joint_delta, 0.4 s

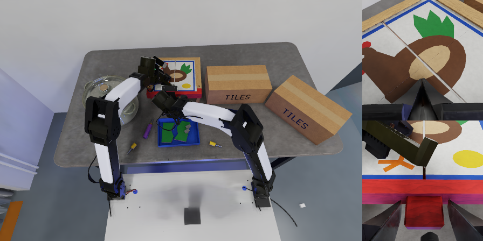R joints 55 121 95 -26 42 43, 405 54 119, 78 -3 -62, -5 -100 -1, 52. L joints -19 115 90 -14 18 17, 516 77 139, 57 -52 -64, -68 -73 -1, 0. Camera -117 22 862, 47 0 -88, -3 -100 -2

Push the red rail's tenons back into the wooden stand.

R528470487439505531508 L500487571382497501500
